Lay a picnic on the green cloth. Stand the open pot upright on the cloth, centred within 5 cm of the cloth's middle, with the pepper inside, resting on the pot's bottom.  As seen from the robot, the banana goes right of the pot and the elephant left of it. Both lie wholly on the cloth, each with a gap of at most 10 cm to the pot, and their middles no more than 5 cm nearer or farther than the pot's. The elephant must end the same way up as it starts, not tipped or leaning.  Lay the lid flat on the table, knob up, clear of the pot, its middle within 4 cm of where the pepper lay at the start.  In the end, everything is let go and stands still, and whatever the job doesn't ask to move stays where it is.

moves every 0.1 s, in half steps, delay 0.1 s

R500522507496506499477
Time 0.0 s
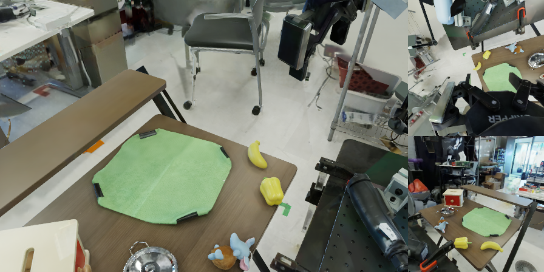C540 R540563360511596527429527435088e635463292

R499546514493510500477
R497590530484522501481
R496628545479532502492
R495660556470540503500
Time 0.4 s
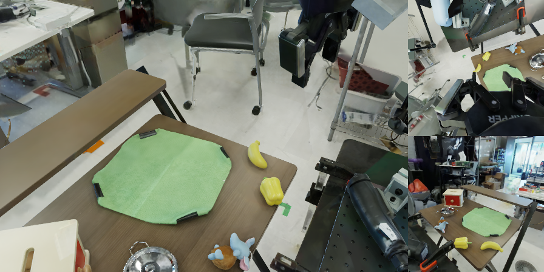C540 R541569362513596523426525438065e631462296

R491676561468546503500
R489682564466548505500
R483680565465550506500
R478676566468550509500
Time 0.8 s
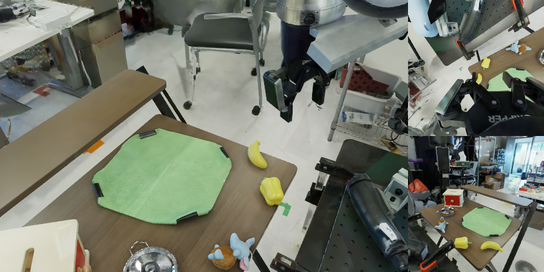C540 R542594370514599506414515451066e616462312

R475676566470550510500
R475676563473546509500
R477674560474542511500
R478648549481530508500
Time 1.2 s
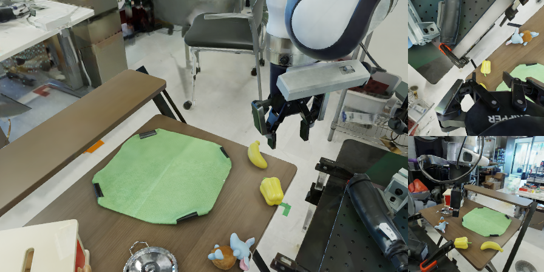C540 R541619377509599488404505473066e600469333

R480622540485522506500
R481582528491512506500
R482550521496506505500
R484522515
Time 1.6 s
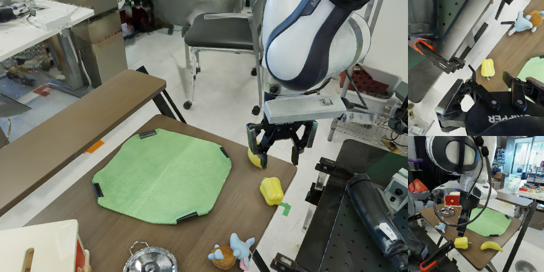C540 R540637382505598480401502484066e591479348

R487504510
R490496507
R492494507
R492496507
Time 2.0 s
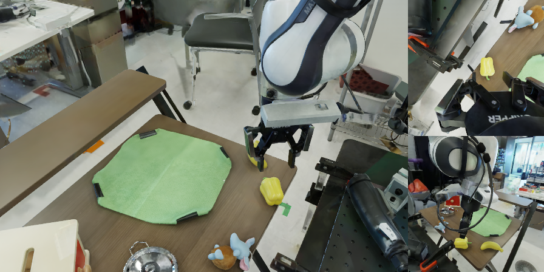C540 R539639383504598480401501485066e589481350

R494496505
R495496504
R496498502
hold
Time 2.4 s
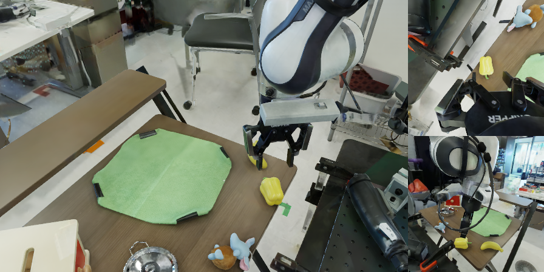C540 R539639383503598480401500485066e589481350

hold
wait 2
R501522496
R501544488
R502570484
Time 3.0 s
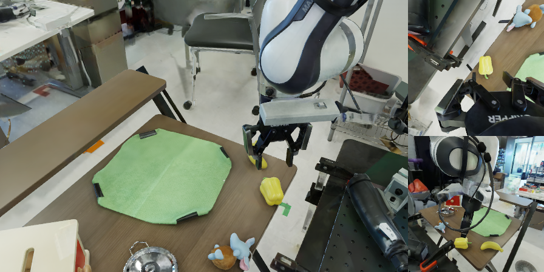C540 R538639383503598480401500485066e589482351

R506588479
R504584481
R501572486
R496550492
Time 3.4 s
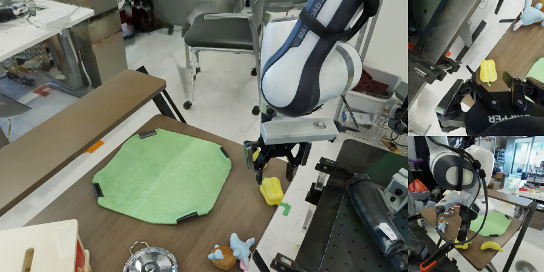C540 R539649381503598480401499485066e586487355

R495534496
R493520500
R496512499
R497508500
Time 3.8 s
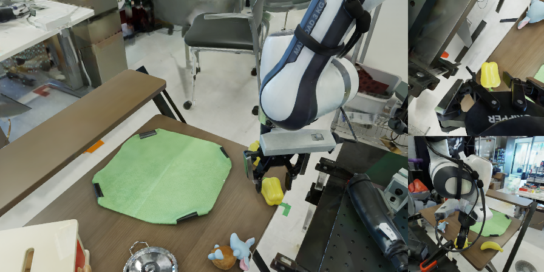C540 R539654380502598479401499485066e584491357

R497506500
R498506499
R498506499
R498506499
R500506500
R502504504
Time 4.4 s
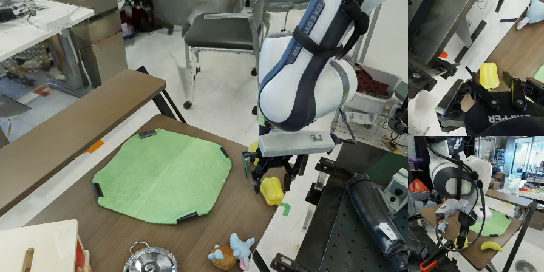C540 R539655379502598479401499485066e583491357

R504502505
R504500505
R503500502
hold
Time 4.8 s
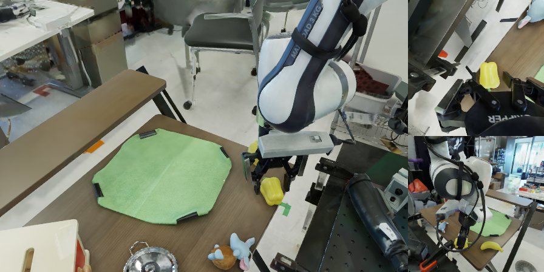C540 R539655380503598480401500485066e583492357

hold
hold
R501498498500500500460
R501498498498500499460
R501498498498502499460
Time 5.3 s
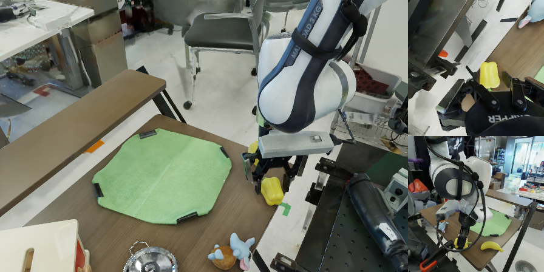C540 R539655380503598480401500484057e583492357

R501498498498502499460
R501498498498502499460
R501500498498502499460
R501500498498502499460
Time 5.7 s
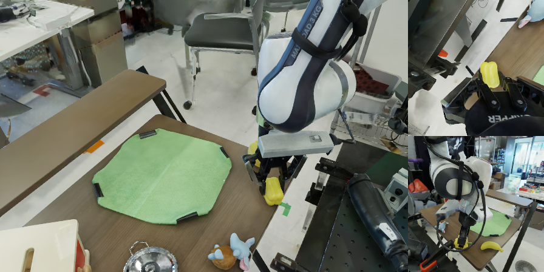C540 R539655380503598480401500484040e583492357

R501500498498500499460
hold
hold
hold
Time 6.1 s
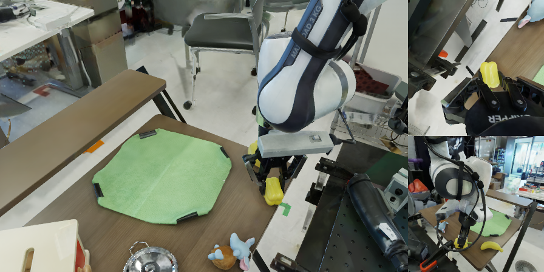C540 R539655380503598480401500485040e583492357

hold
R494476505
R486454509
R445436533
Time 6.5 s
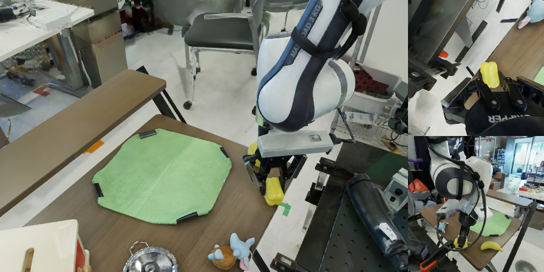C540 R539655380504598479401500484040e583492357

R406424554
R367440573
R344464580
R358502571
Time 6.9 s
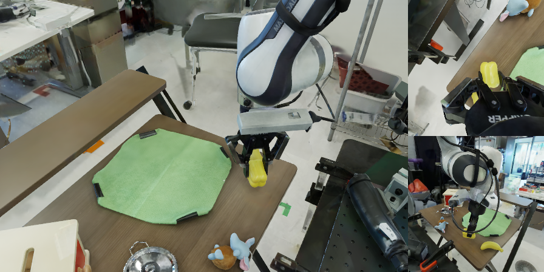C540 R527646388504598479401500485040e582491356

R377538563
R419562544
R446568532
R470558520
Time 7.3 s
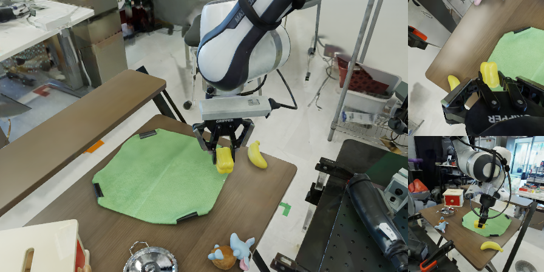C540 R511647396503598479401500485040e576499358

R480542513
R484522508
R486508505
R486500502
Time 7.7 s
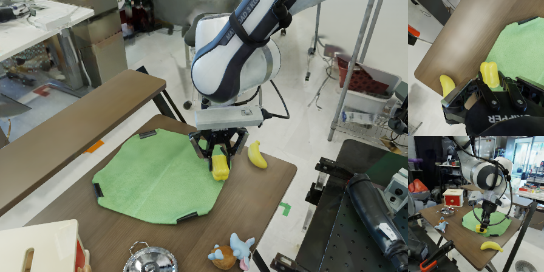C540 R509654397504598478401500485040e573506361

R489498502
R490498500
R491500498
R494500498
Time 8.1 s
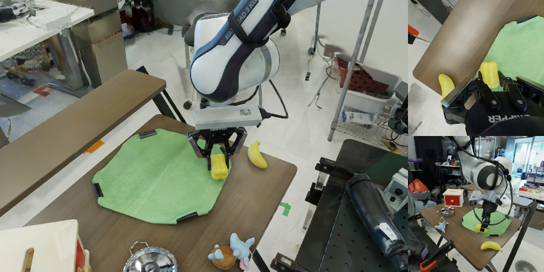C540 R508654398503598479401500485040e573506360

R496500499
hold
hold
hold
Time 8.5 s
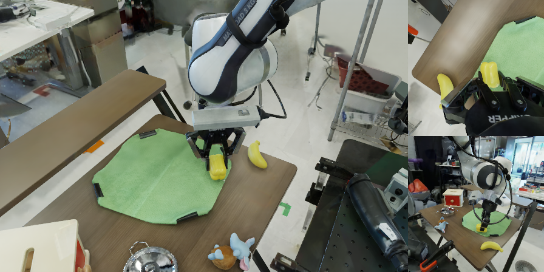C540 R508654398504598479401500484040e573506360

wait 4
R498500499499502502515
R498498499499502502515
R498498499499502502515
R498498499499502502509
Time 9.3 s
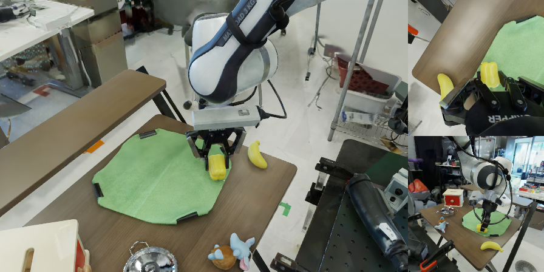C540 R508654398504598479401500484050e573506360

R499474504
R498450509
R525420524506500502500
R552396537512502501500
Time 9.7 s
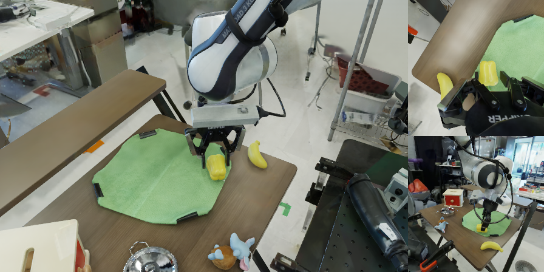C540 R507652399503598480401500485055e573505360

R603414550522504501500
R649444555529504502500
R652476545529502502500
R637496528526498502500
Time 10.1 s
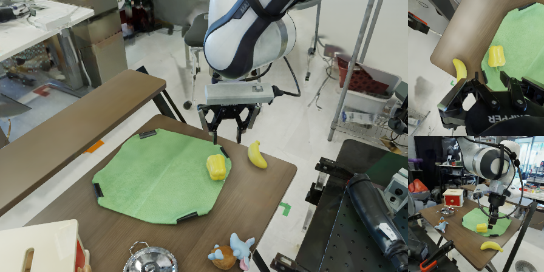C540 R517642410501599489401500490055e578497358

R597500508519496502500
R562494497513494502500
R534488491509492502500
R520482490506492502500
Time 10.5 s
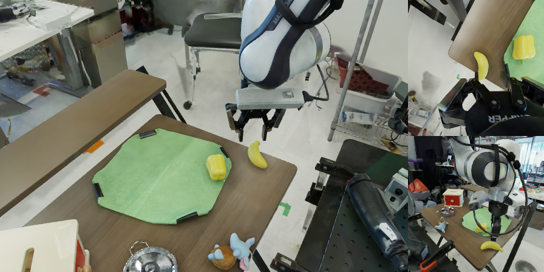C540 R530645414501600497400501492055e582493358

R514480491506492502500
R513482492506492502500
R513482492504492501500
R513484492504492501500
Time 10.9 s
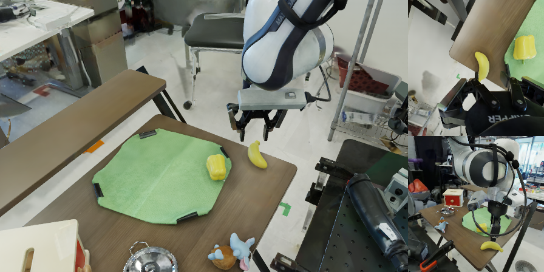C540 R531644414500600498400500492055e583492357

R513486492504494501500
R509490494
R508494496
hold
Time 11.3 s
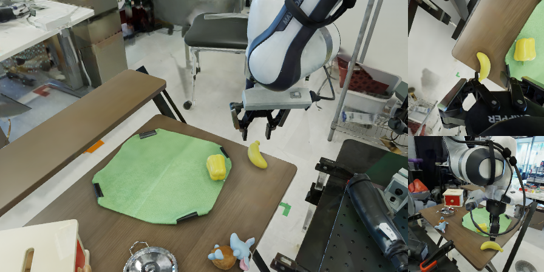C540 R532642413500600500401500489055e583490356

hold
R498504503
R496504502
R496504502
R496504502
R496504502
R496504502
R496504502
R496504502
R496524505
R495546506500504500500
R495566506
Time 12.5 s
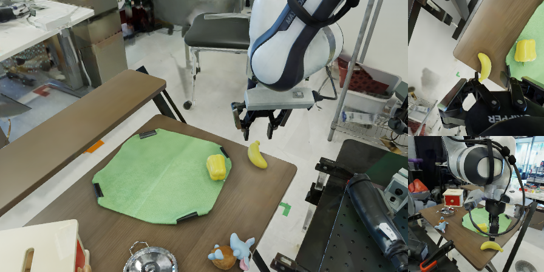C540 R533643412500600500401500489055e584490356

R494580508
R494576508
R493564510
R492548511
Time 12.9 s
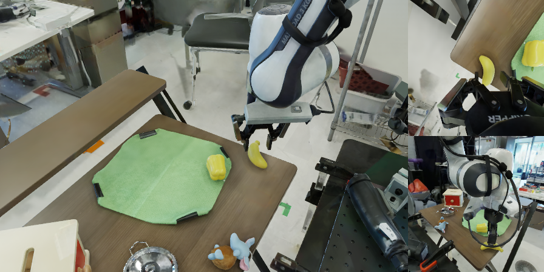C540 R534652412500600500401500489055e581495359

R492532511
R490520510
R491512508
R492506507
